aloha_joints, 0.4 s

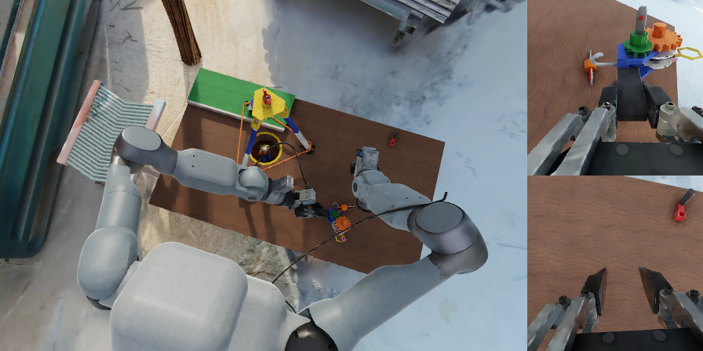R joints -139 -53 53 92 127 0 19, 567 -305 241, 50 -1 -87, 20 -97 12, 38. L joints -2 -69 82 -89 -78 8 4, 351 -220 252, 4 -82 -57, -93 -23 28, 24. Camera 115 -83 1541, 23 7 -97, 30 -95 0
[-0.029, -1.199, 1.427, -1.561, -1.354, 0.133, 0.067, 0.24, -2.429, -0.926, 0.923, 1.598, 2.214, 0.005, 0.329, 0.37]

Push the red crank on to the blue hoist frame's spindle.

[0.029, -1.208, 1.363, -1.532, -1.481, 0.127, 0.040, 0.00, -2.570, -0.889, 1.001, 1.405, 2.233, 0.076, 0.260, 0.36]
